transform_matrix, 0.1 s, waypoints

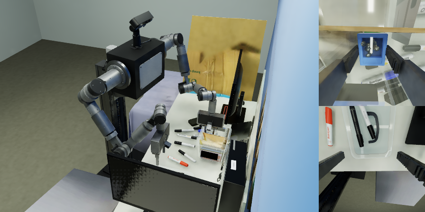R 381 -237 179, 1 0 -100, 21 -98 0, 91. L 476 187 59, 1 0 -100, -97 -23 -1, 42. Base. Camera 981 -1209 1285, -44 70 -56, 85 53 0
right matrix: 0.978 0.211 0.007 0.381 0.211 -0.978 0.000 -0.237 0.006 0.001 -1.000 0.179; gripper: 0.091
left matrix: 0.226 -0.974 0.005 0.476 -0.974 -0.226 0.001 0.187 0.000 -0.006 -1.000 0.059; gripper: 0.042
base: 0.000 0.000 0.000

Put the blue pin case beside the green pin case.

right matrix: 0.978 0.208 0.011 0.382 0.208 -0.978 0.011 -0.236 0.013 -0.009 -1.000 0.179; gripper: 0.092
left matrix: 0.219 -0.976 0.001 0.476 -0.976 -0.219 0.005 0.187 -0.005 -0.002 -1.000 0.059; gripper: 0.054
